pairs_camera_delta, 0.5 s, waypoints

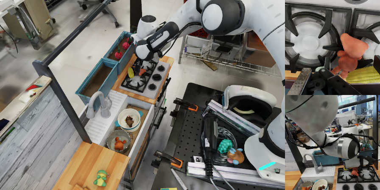R -20 -159 1187, -14 55 83, -26 79 -56, 76. Camera 1017, 0 -60 -80

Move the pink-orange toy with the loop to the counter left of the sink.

position x=-5 y=+0 z=+11 rotation rx=+0.5 ry=-1.0 rz=+0.2 grip=-1
